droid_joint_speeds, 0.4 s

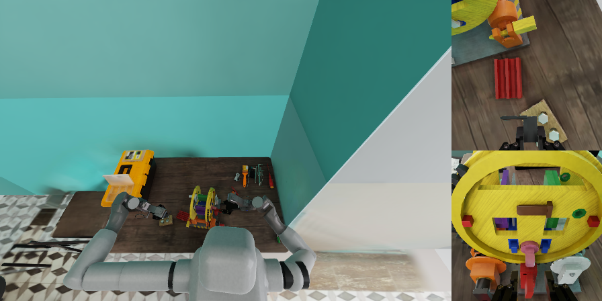R joints 20 35 -36 -110 16 32 50, 363 39 133, 12 86 -49, 99 -14 0, 32. L joints -9 93 23 -95 -20 -25 -73, 323 393 119, 0 -42 -91, -93 34 -16, 16. Camera -48 -1 1192, 64 1 -77, 0 -100 -1

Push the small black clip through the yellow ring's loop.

[0.00, 0.00, 0.00, 0.00, 0.00, 0.00, 0.00, 0.53, -0.72, -0.41, 0.62, 0.00, -0.12, 0.44, -0.24, 1.00]
